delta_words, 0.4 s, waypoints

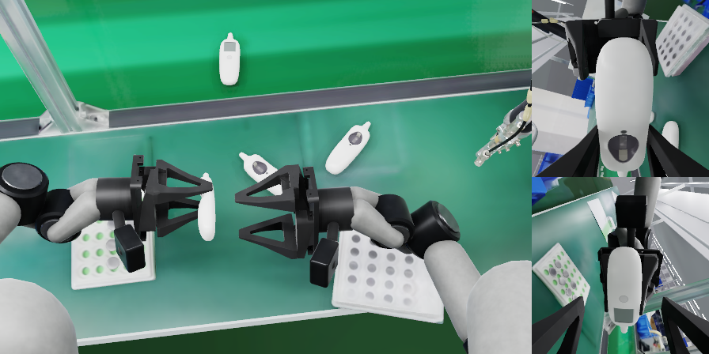R -26 689 290, -100 3 -7, -5 -92 38, 62. L -83 702 322, 99 11 7, -7 92 -38, 36. Camera 860, 0 89 45, 100 0 0

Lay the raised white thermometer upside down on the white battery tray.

R left 18 up 1 near 1 tipnear 1 tipleft 2 open 1 L right 14 up 1 near 3 tipnear 1 tipright 2 close 12
